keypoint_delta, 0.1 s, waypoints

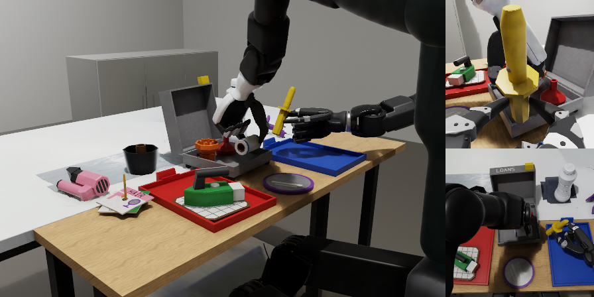R 148 243 1030, -90 4 -43, -43 4 90, 19, tips 20 73 204, 16 114 201, 3 69 135, -20 76 137, -43 84 138. L 75 286 986, 40 92 1, -72 30 62, 36, tips 6 84 185, 10 141 181, 20 97 133, 42 104 129, 65 111 125. Camera 349, 0 29 96, 100 0 0

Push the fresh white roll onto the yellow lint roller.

R500499501492503516508501481t500500500i500500500l500500500 L506414500558470510504492552l500500500
